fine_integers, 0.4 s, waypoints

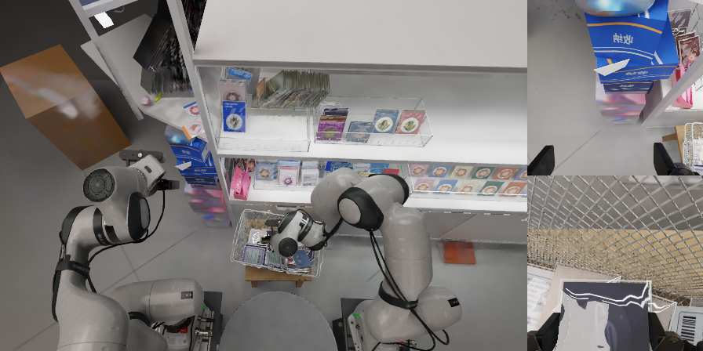R 341 18 36, 38 12 -92, 10 -99 -8, 79. L 350 405 535, 48 1 -88, -1 -100 -1, 89. Camera -84 42 1379, 49 3 -87, 5 -100 -1
34082,1786,3559,-29776,-1316,-6047,7946,35048,40495,53488,-30323,272,-7827,8898

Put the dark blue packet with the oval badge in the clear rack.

29526,1220,17632,-29803,-1259,-5963,6023,35049,40495,53492,-30323,271,-7828,8901
